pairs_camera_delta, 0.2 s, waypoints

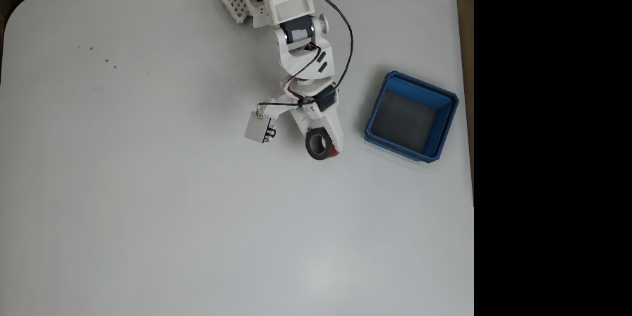R 114 -27 642, 23 79 56, -66 -30 69, 43. Camera 723, -1 -19 -98

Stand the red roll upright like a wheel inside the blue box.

position x=+19 y=-3 z=-5 rotation rx=+4.5 ry=+6.4 rz=+2.4 grip=-13
